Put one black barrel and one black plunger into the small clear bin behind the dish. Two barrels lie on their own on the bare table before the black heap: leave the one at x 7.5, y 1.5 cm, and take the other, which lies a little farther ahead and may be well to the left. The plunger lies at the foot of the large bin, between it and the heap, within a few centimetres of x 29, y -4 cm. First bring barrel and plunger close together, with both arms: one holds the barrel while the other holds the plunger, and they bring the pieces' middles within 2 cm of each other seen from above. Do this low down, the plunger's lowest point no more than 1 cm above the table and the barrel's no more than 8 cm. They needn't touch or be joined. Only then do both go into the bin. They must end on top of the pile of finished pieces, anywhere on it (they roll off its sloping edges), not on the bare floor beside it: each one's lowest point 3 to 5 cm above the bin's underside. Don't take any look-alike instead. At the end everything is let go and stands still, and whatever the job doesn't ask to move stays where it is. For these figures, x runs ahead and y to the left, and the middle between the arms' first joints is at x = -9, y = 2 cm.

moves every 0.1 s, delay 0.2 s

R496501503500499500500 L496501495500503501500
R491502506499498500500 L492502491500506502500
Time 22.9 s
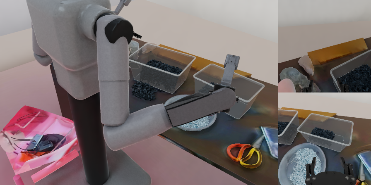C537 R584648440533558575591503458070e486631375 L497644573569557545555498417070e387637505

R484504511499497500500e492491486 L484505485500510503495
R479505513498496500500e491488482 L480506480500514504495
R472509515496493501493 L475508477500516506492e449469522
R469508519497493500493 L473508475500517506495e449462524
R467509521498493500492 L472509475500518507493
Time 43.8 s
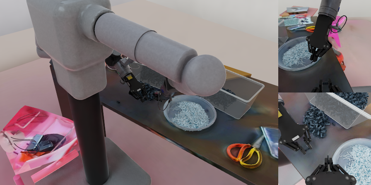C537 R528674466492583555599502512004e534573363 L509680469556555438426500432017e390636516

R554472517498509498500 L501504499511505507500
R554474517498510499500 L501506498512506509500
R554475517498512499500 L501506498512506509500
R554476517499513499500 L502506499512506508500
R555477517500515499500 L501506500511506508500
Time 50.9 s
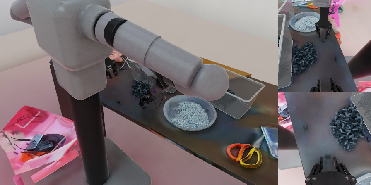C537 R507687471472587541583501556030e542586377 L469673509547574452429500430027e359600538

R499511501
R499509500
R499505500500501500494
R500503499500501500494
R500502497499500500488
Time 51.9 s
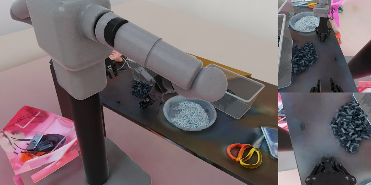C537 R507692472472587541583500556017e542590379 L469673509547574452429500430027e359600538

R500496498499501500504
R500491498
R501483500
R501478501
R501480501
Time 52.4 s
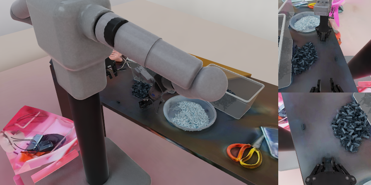C537 R506689471472587541583501555017e542588378 L469673509547574452429500430027e359600538

R501483501
R502491501
R502496501
hold
hold
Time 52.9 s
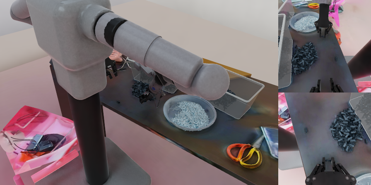C537 R506683472472587541583501555017e542585376 L469673509547574452429500430027e359600538

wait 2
R508495500500503500500
R517492500500506500500
R532485500500511499500
R542480500500515499500
R550477500501517498500
R553475500501518498500
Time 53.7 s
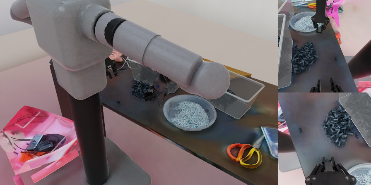C537 R515678471476587544589502545017e540582373 L469673509547574452429500430027e359600538

R555475501500519499500
R556475504500519499500
R556476507500518498500
R556476509500518498500
R555477513500519498500
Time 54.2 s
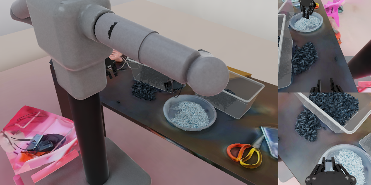C537 R542665473493587549599502511017e538575368 L469673509547574452429500430027e359600538

R554478517501519498500
R551479521501517499500
R551480522500517499500
R550479525500518499500
R549480526500517499500
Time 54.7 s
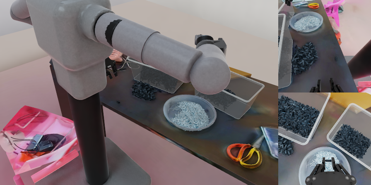C537 R566656479509587548598501480017e541577373 L469673509547574452429500430027e359600538

R549490526500517500500
R549500526499518500500
R535524521497514501500
R522542518497510502500
R510554510496507503500
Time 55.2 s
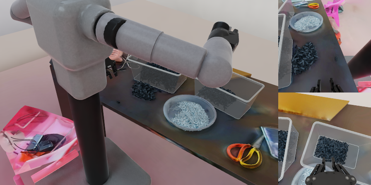C537 R593653491524588540586500448017e548584390 L469673509547574452429500430027e359600538

R506555506496505503500
R503544504497503502500
R501533503497502502500
R500522502
R500516501
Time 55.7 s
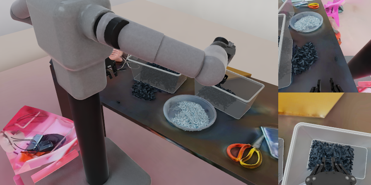C537 R597675495524591533581500441017e550592402 L469673509547574452429500430027e359600538

R500514500
R499514499
R498509499
R499504499
R499502500
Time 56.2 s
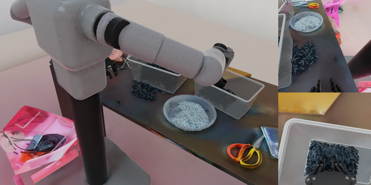C537 R597681495524591533581500441017e549594405 L469673509547574452429500430027e359600538

hold
hold
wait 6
R500500500500500500514
R501500500500500500512
R501500500500500500507
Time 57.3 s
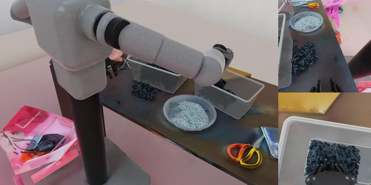C537 R597681495524592533581500441018e549594405 L469673509547574452429500430027e359600538

hold
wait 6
R500492500
R500483500
R499472499501501499500
R498465497502500498500
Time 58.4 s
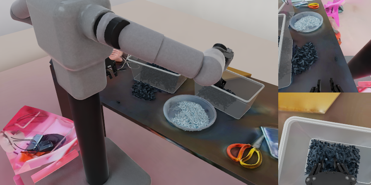C537 R596679495523592532581500441028e549593403 L469673509547574452429500430027e359600538

R494457493504499497500
R492452490505500497500
R492453489504499497500
R492456490504499496500
R494466492503500497500
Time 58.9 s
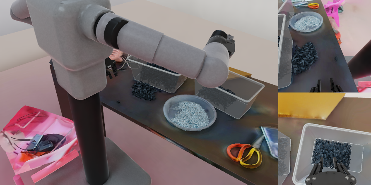C537 R593661493526589537581501442028e549588394 L469673509547574452429500430027e359600538

R496475493502500498500
R499487496
R501495498e500493496
Re500495499
R500498499
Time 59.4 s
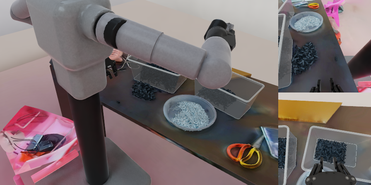C537 R590649490528587541582500442028e548583387 L469673509547574452429500430027e359600538

hold
hold
hold
hold
hold
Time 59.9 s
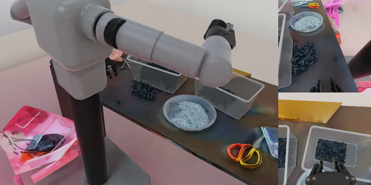C537 R590648490528587541582500442028e548582387 L469673509547574452429500430027e359600538

hold
hold
hold
hold
hold
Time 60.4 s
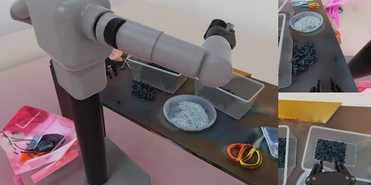C537 R590648490529587540582500442028e548582387 L469673509547574452429500430027e359600538

hold
hold
hold
hold
hold
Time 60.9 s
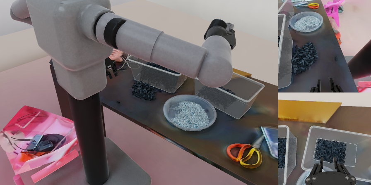C537 R590648490529587540582500442028e548582387 L469673509547574452429500430027e359600538

done
